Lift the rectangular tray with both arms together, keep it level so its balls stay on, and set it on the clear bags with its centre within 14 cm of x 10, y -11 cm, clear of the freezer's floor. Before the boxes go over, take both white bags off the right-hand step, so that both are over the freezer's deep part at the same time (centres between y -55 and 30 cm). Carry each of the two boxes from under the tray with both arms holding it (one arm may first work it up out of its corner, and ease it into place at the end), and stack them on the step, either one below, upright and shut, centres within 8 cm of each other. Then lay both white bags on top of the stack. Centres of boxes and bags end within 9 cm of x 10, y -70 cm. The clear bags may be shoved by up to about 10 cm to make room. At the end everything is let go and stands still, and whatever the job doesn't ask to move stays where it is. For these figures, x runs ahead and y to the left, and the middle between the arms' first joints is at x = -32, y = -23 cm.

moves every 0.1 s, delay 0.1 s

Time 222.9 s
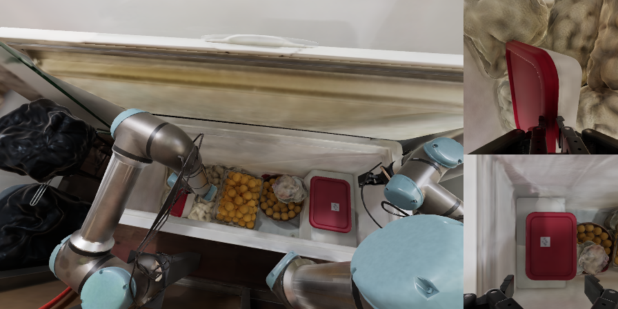C568 R614702290499600496401499517088 L411802317470592477594525476016

L505498501
L504498501
L503498501
L503498502
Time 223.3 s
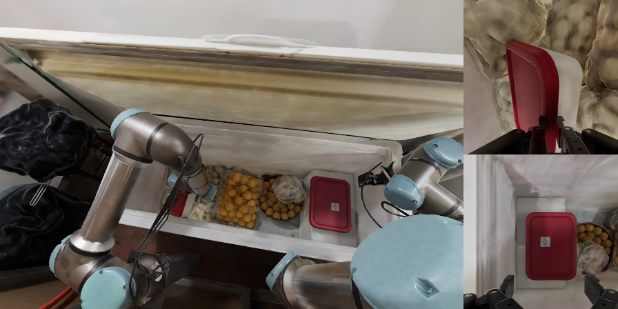C568 R614702290499600496401499517088 L412802317470593477594524476016

L503498502
L502499501
hold
hold
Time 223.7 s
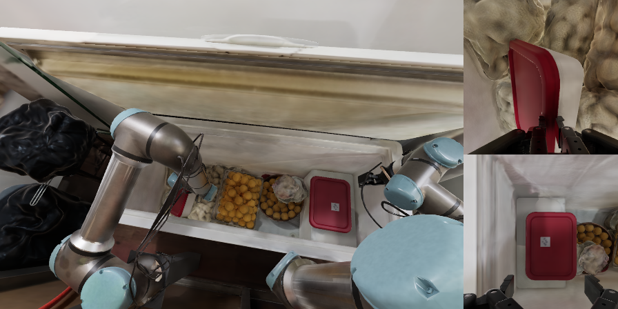C568 R614702290499600496401499517088 L412802317471593477594524476016

hold
hold
hold
L499500500500500500539
L499500500500500500539
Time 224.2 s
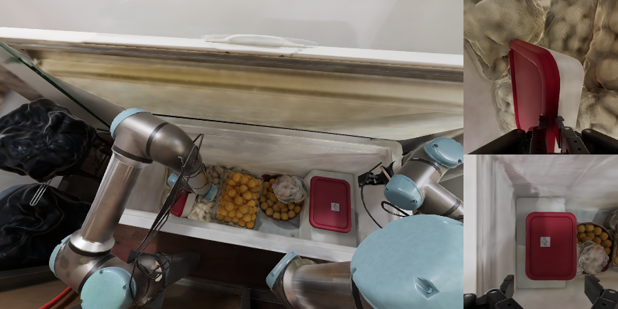C568 R614702290499600496401499517088 L413802317471593478594524476015

L499500500500500500539
L499500500500500500539
L499500500500500500533
L499500500500500500518
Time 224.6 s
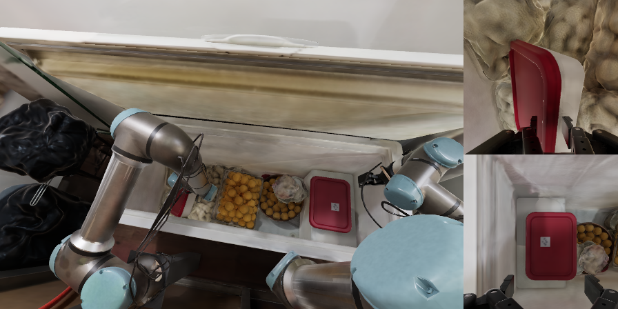C568 R614702290499600496401499517088 L413802317471593478594524476042

L499500500500500500505
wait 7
L499501495
L497502491498500500500
L495503486
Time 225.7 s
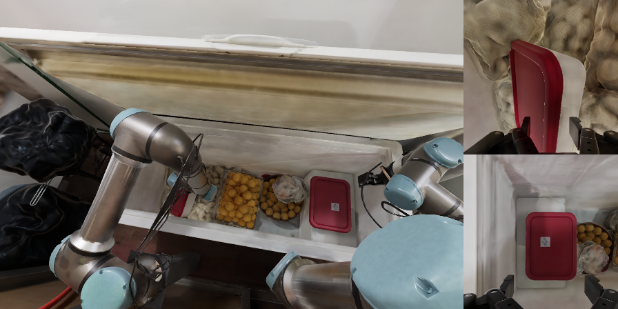C568 R614702290499600496401499517088 L412802317471593478594524476054

L494504482497500500500
L493505480496500500500
L494505481496500500500
L494505482496500500500
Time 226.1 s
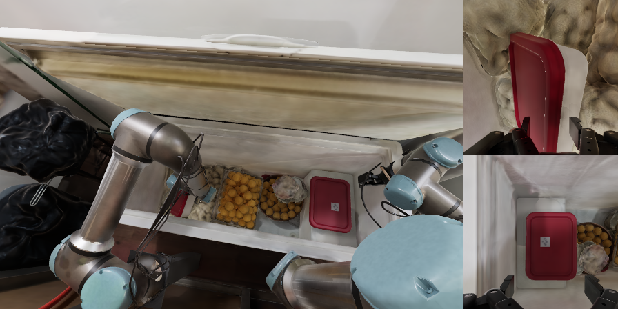C568 R614702290499600496401499517088 L411802314471593476594523475054

L494505484497500500500
L494504485
L495504486498499500500
L495504487
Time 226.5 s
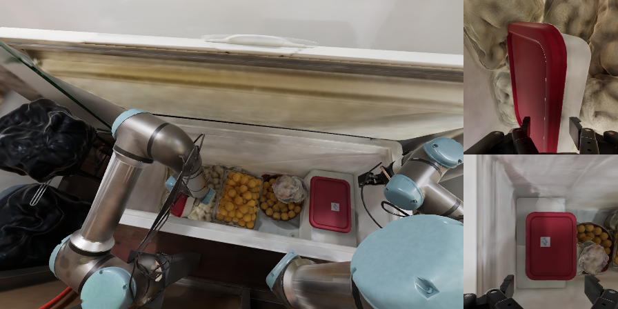C568 R614702290499600496401499517088 L410803310471592474594523475054

L496503488498499500500
L496503490
L496503490498500500500
L497503491
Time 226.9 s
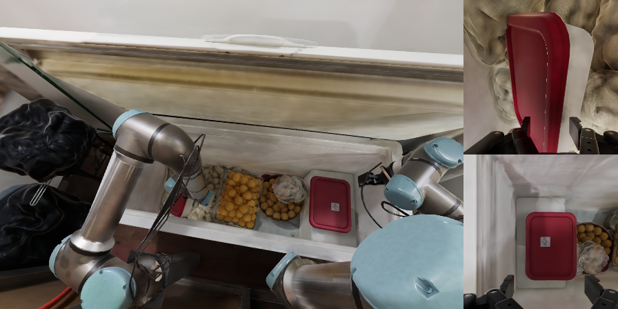C568 R614702290499600496401499517088 L409804308471592473594522475054

L497502491
L497502492498500500500
L498502493
L498502493
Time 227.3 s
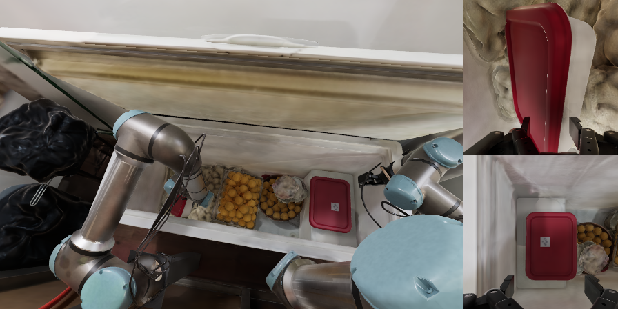C568 R614702290499600496401499517088 L408804306471591472594522475054

L498502493
L498502493
L498502494
L498502494499500500500
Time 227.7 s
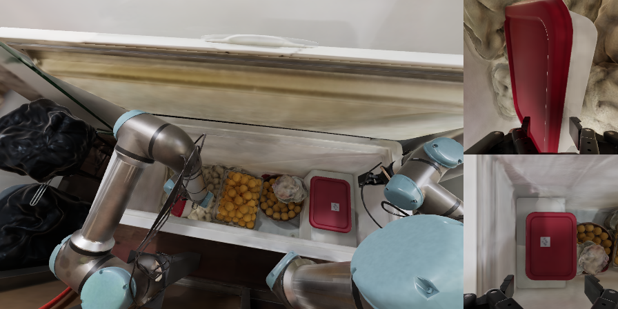C568 R614702290499600496401499517088 L408804305471591471594522474054

L498502494
L498502494
L498502494498500500500
L498502494
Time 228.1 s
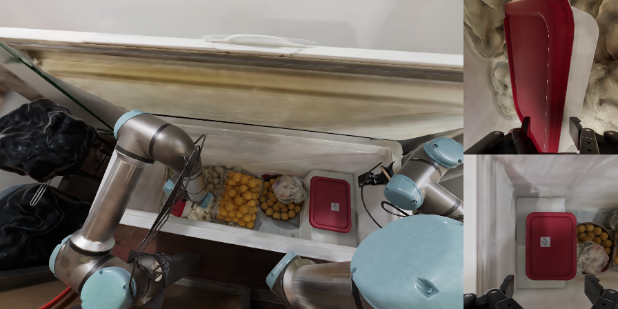C568 R614702290499600496401499517088 L407804304471591471594522474054

L498502494
L498502495
L499502496
L499501496
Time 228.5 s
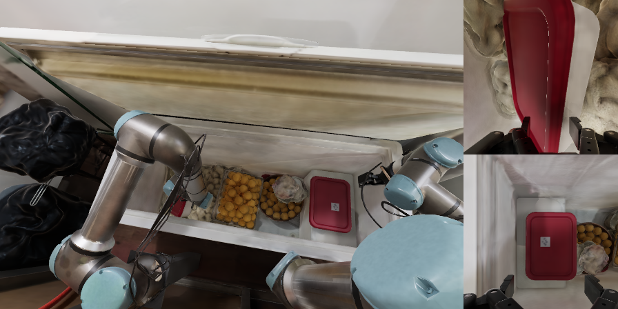C568 R614702290499600496401499517088 L407805303471591470594522474054

L499501497
L499501497
hold
hold
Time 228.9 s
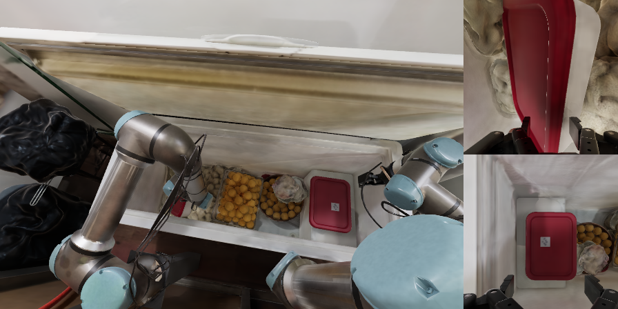C568 R614702290499600496401499517088 L407805302471591469594522474054

hold
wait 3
L501499501
L502499501501501500500
L502499501501501500460
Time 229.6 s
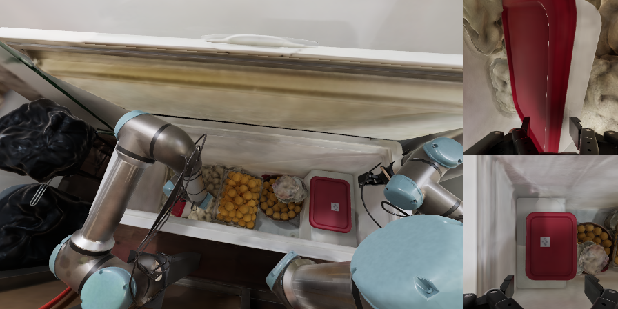C568 R614702290499600496401499517088 L407805302471591469594522474054

L502499501501501500460
L502499501501501500460
hold
L501499501500500500460
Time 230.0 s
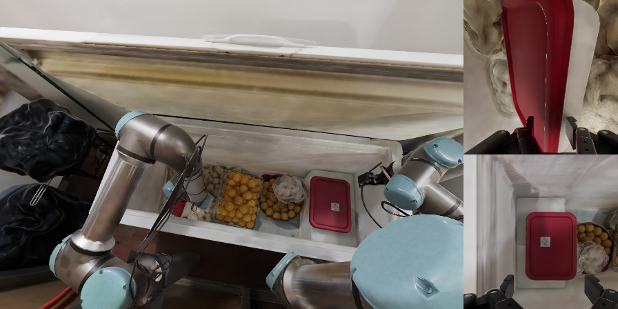C568 R614702290499600496401499517088 L407805302471591470594522473037

L500500502500500501470
L501497500500500501476
L501498501500500500478
L501498501500500500478
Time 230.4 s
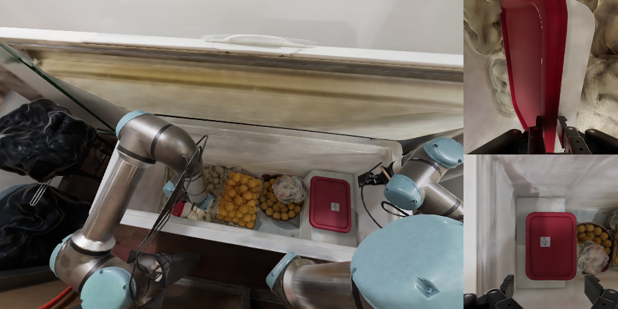C568 R614702290499600496401499517088 L407804302470591470594522473022

L501498501500500500479
hold
hold
hold
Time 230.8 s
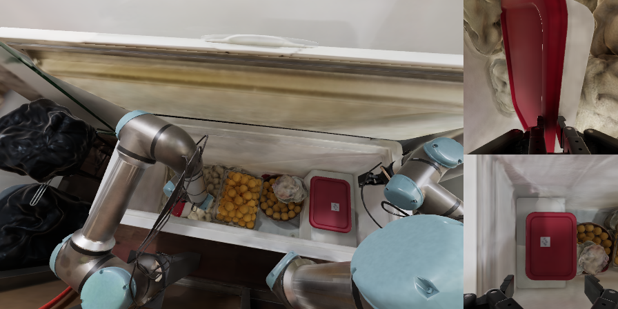C568 R614702290499600496401499517088 L408804302470591470594522473019

hold
L504497500
L508495499499499500490
L513491498498498501490
L517489497498498501490
L519488496497498501490
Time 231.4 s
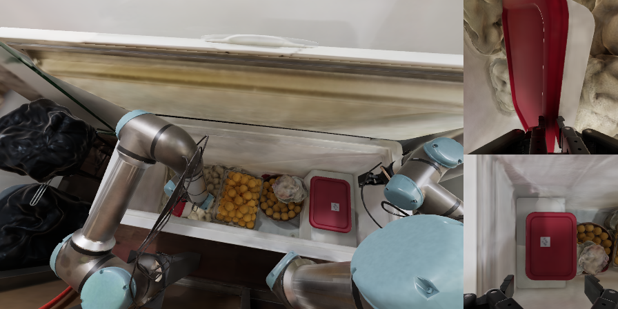C568 R614702290499600496401499517088 L409803301470590469594522473016

L521489497497498502490
L522490497497498503490
L522491498497498504490
L523492498497498506490
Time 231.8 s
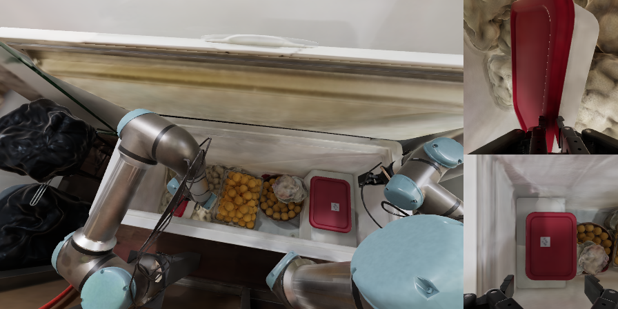C568 R614702290499600496401499517088 L413800300469589467594523474016

L524493498497499507490
L524494498497499508490
L525495498497499509490
L525495498497499509490
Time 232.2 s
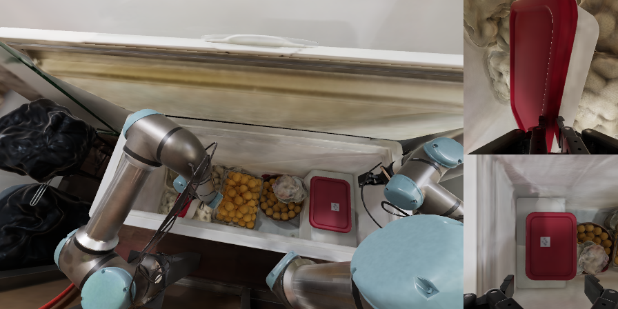C568 R614702290499600496401499517088 L419799300464586464593528475016

L524495498498499509490
L524496498498499509490
L524496498498499509490
L524496498498499510490
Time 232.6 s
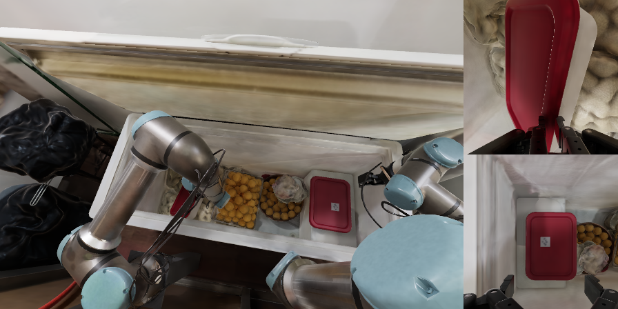C568 R614702290499600496401499517088 L424798299458582462590535475016

L524497497498500511490
L524498497498500512490
L523499496498500512490
L523500496498500512490
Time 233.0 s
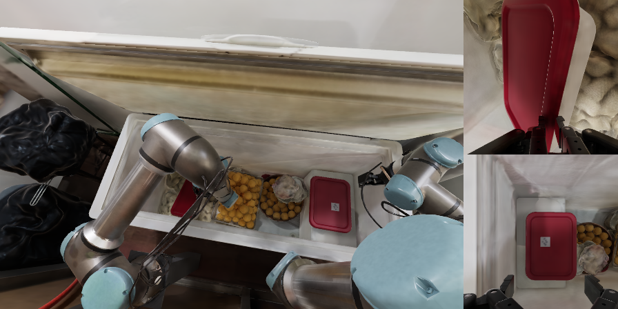C568 R614702290499600496401499517088 L430797299451578461587542474016

L522501496498500512490
L521502496498500511490
L517502497498500509490
L515503497498501508490
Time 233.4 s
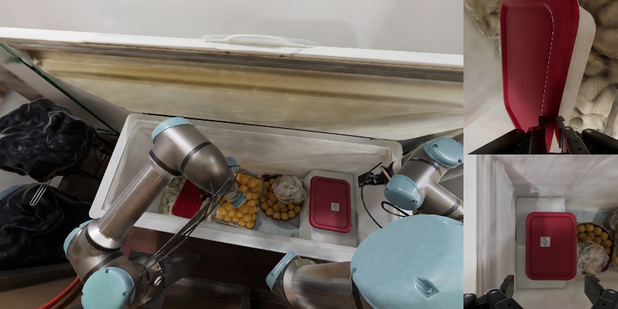C568 R614702290499600496401499517088 L435797298444572460583550474016

L514504497498501507490
L514504497498501506490
L513505497498500506490
L512505497498500505490
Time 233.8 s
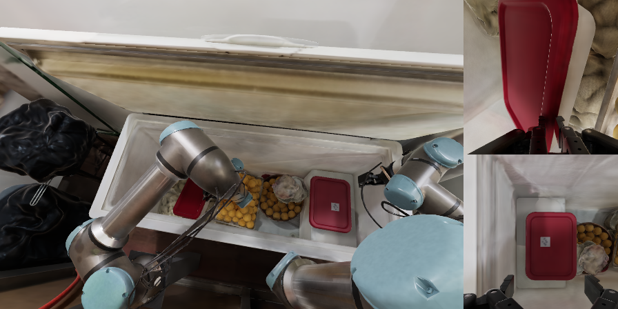C568 R614702290499600496401499517088 L439797298439568459579554472016

L511505497499500503490
L510506497
L509506497
L508506497500501499490
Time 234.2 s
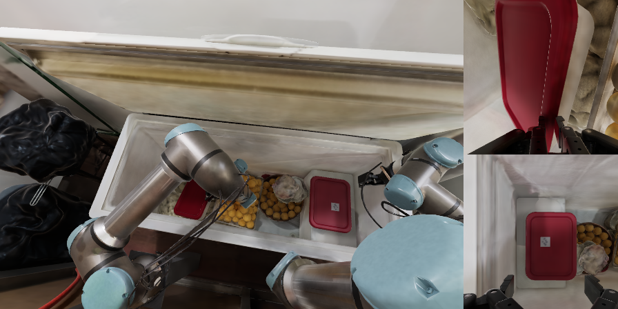C568 R614702290499600496401499517088 L441798297437566459577557472016

L507506497
L506506497
L505506498
L505506498
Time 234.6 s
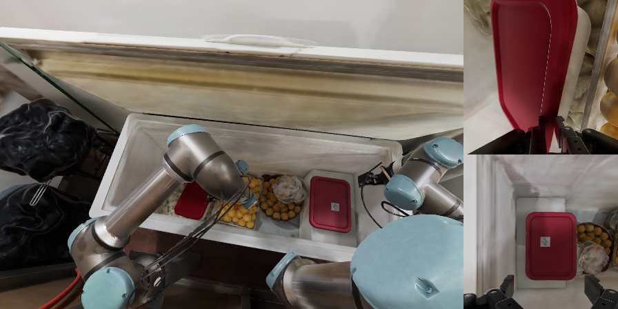C568 R614702290499600496401499517088 L443799297437566459577556471016

L504505498
L504505498500500498490
L504505498
L503505498
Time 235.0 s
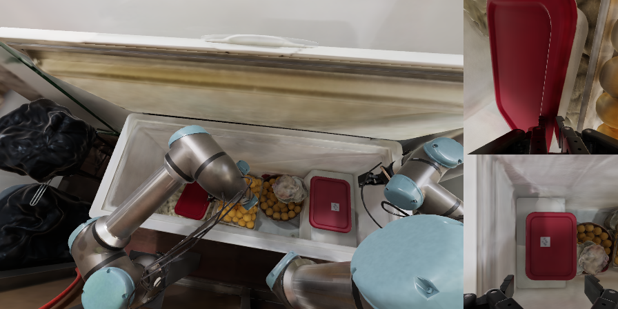C568 R614702290499600496401499517088 L444801296437566460578556471016

L503504498499500497490
L502504498
L502504497
L502504498500499497490
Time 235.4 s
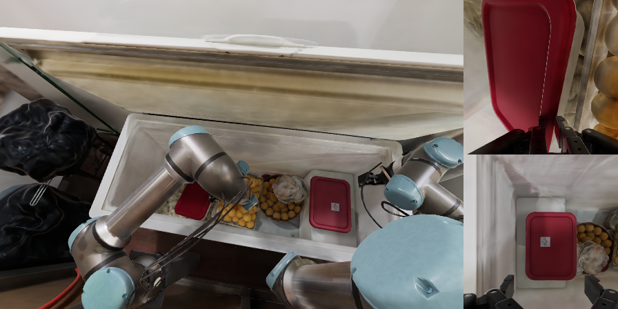C568 R614702290499600496401499517088 L445801296438568460579554471016

L502504498
L501505498
L501504498500499498490
L501504498500500498490
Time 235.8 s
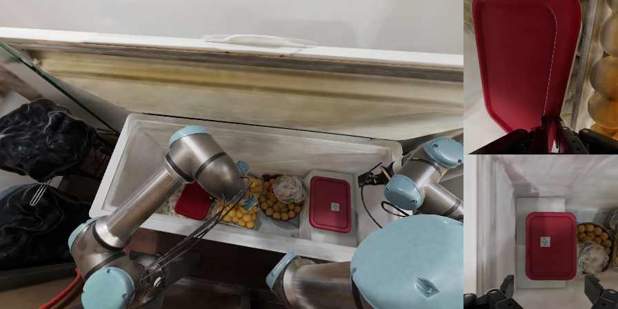C568 R614702290499600496401499517088 L446802296440569460580553471005

L500503498
L499502498
L500500500
hold
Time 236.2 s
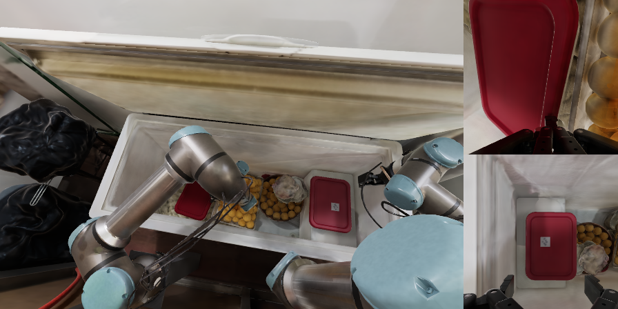C568 R614702290499600496401499517088 L446803296441570460581551471000

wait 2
R495503501499500501500 L501499501
R489505502 L502497502
R484508502 L503496502
R480509503499499502500 L504495503
R480510503 L504495502
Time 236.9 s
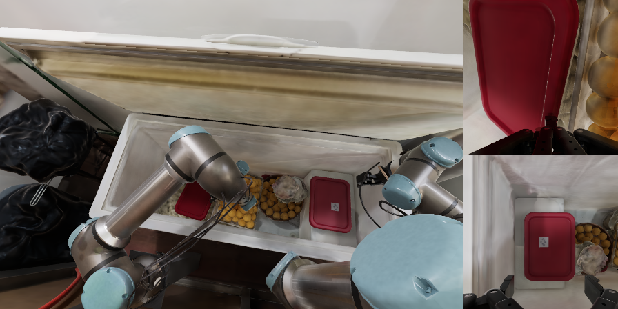C568 R612703290498600495401499517088 L446802296441570459581551471000

R479510503 L504495502
R479510503499500502500 L504495502
R478510503 L504495503
R478511503499500502500 L504495503
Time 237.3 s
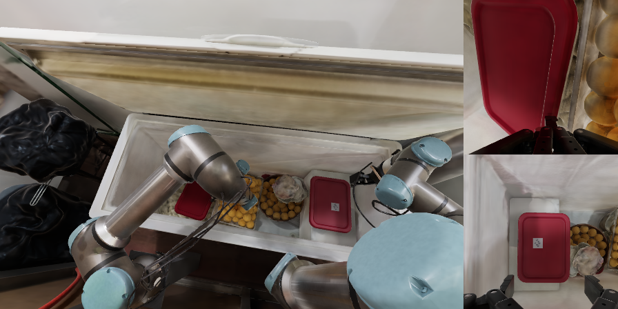C568 R607705291497600495401498516088 L447801297441570459581551471000

R477511503 L504495503
R477511504499500502500 L504495503
R477511504 L504495502
R478511504499500502500 L504495502
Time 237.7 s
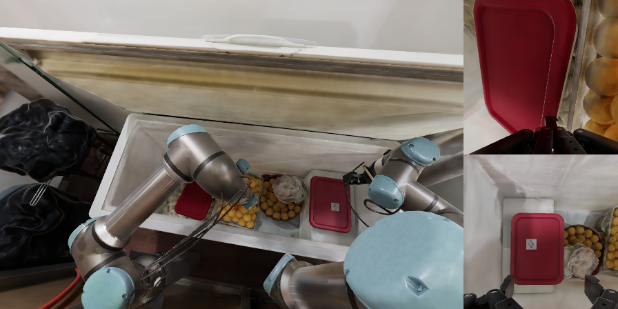C568 R602708292495600494401496517088 L448800297441570459581551471000

R478511503 L504494502
R478511503499500502500 L504494503
R477511503499500502500 L505493503
R477511503499499502500 L505493504
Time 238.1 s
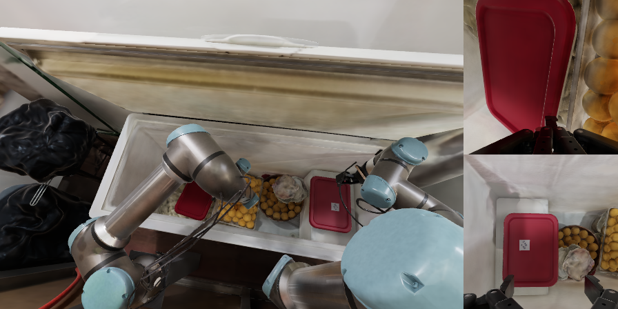C568 R597710293494600493402495517088 L448799298441570459581551471000

R477511503499499502500 L505493504
R477511503499499502500 L505493504
R477511504499500502500 L505492504
R478510503499500502500 L504493503
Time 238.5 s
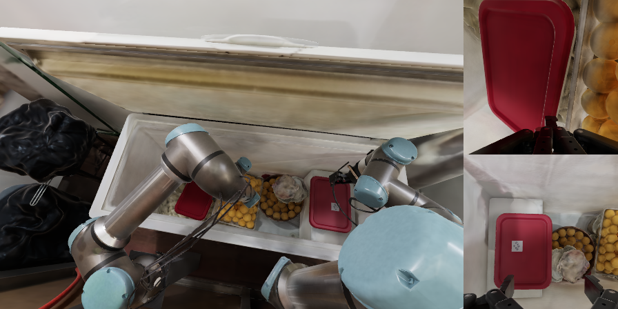C568 R592713293492599492401494516088 L449797299441570459581551471000

R477510503499500502500 L503493504501500498540
R477510503499500502500 L501493504501500497540
R477511503499500502500 L499493504501499497540
R477511504499500502500 L497493505500499496540
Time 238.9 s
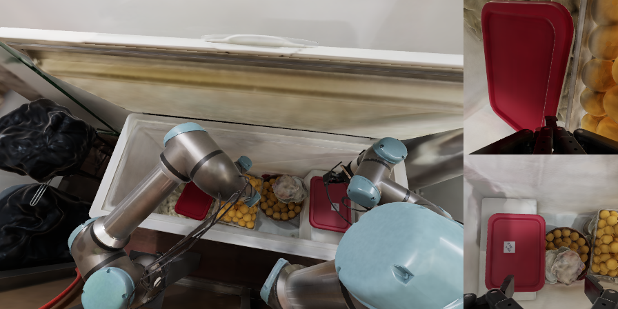C568 R586715294491599492402492516088 L450795299442571460581551471005

R477511504499500502500 L497493505500499496540
R477511503499500502500 L496493505500499496540
R477511503499500502500 L496493505500499496540
R478511503499500502500 L496493504500499496540
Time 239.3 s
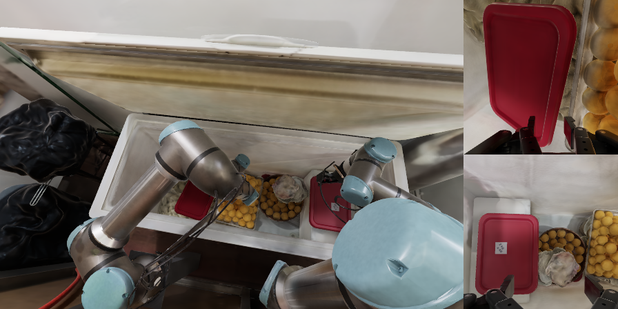C568 R581718295489599491402491516088 L450794301444572459583548472043

R478511503499500502500 L495494504500499496540
R477511503499499502500 L494496503500499496529
R477511503499499502500 L494497503501499496516
R477511503499499502500 L493497503501499496508
